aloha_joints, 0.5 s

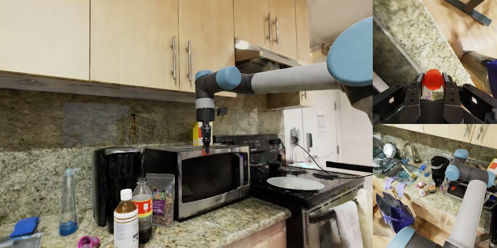R joints -208 -74 66 -82 -90 125, 595 -160 232, -1 1 -100, -46 89 1, 28. Camera 308 526 296, 48 -88 5, -88 -48 -2
[-3.622, -1.293, 1.158, -1.425, -1.572, 2.183, 0.32]

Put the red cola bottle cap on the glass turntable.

[-3.959, -1.353, 1.210, -1.427, -1.575, 1.944, 0.00]
